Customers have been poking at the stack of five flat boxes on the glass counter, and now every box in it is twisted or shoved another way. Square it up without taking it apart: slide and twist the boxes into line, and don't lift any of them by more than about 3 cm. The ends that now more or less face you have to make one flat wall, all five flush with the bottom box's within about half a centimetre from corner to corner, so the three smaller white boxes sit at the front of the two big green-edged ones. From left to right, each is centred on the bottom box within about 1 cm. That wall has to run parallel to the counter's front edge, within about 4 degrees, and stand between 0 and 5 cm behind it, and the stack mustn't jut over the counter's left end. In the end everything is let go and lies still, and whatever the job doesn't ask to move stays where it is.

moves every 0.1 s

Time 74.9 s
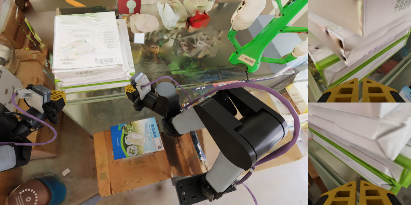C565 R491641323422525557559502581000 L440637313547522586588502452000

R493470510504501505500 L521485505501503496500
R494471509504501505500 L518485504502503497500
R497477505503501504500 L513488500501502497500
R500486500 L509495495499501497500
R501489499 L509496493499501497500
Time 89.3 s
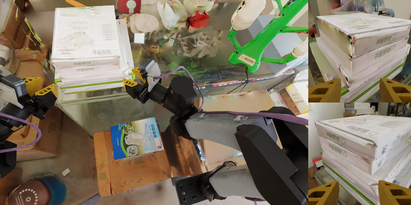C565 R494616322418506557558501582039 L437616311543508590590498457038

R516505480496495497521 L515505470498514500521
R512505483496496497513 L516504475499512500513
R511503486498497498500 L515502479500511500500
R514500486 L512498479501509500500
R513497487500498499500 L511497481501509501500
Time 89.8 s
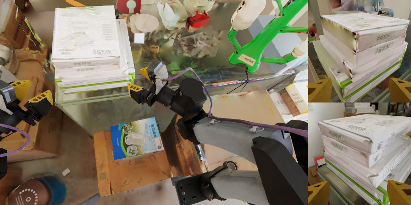C565 R500614319418507557557502582060 L433615306543508590590498457058

R511498488 L513498482501510500500
R510499488500498499500 L514499482501510500500
R510501488 L514500483501509500500
R510501487 L514499483501509501500
R508501488499498499500 L516500484501510500500
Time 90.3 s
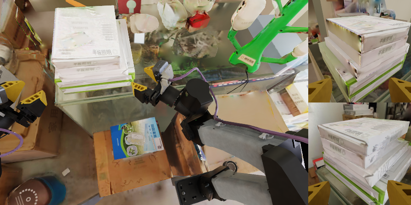C565 R502612318419505558558501581060 L430613305542507591591498458058

R506502488 L518502485500510500500
R504505489498498498500 L520503486500510500500
R503505489498498498500 L520503487500510500500
R503505490499498498500 L520503487500510500500
R503504490 L520504487500510500500
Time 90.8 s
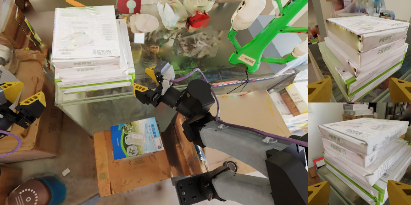C565 R503612317419506558558502581060 L430613303543507590590498457058

R502504492 L518503489500510500500
R501503495 L514501492501508501500
R501502497 L509500495501505501500
R501502499 L506500497501503501500
L503500499
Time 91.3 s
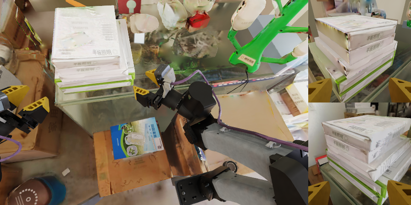C565 R504613316418507557557502582060 L434614301549507587587499451058

hold
hold
hold
hold
hold
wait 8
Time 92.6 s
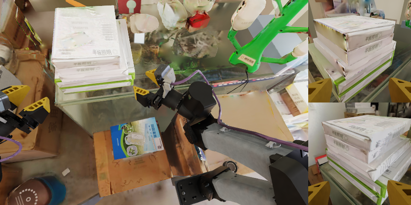C565 R504613315418507557557501582060 L434613300550507587587499450058

hold
hold
hold
hold
hold
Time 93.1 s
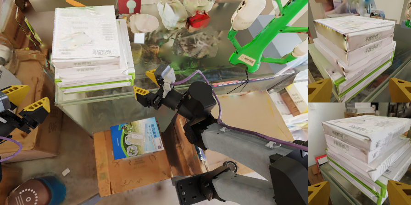C565 R504613315418507557557501582060 L434613300550506587587500450058

done
